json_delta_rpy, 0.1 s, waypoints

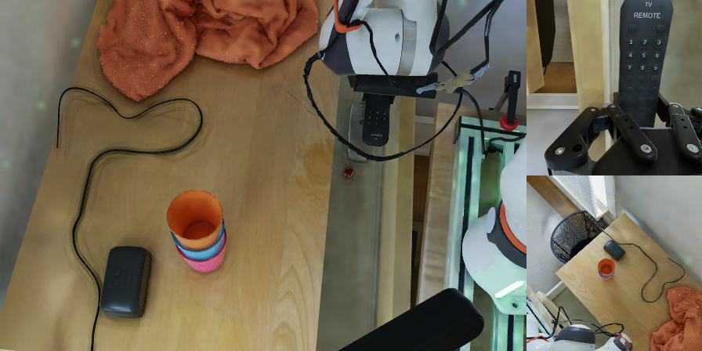R 223 -314 -66, -1 1 -100, 100 7 -1, 49. Camera 298 394 967, 9 -43 -90, -98 -21 0

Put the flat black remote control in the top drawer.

{"arm": {"position": {"x": 9.2, "y": -14.4, "z": -6.0}, "rotation": {"roll": -0.5, "pitch": -0.8, "yaw": 0.5}, "grip": 0.70}}
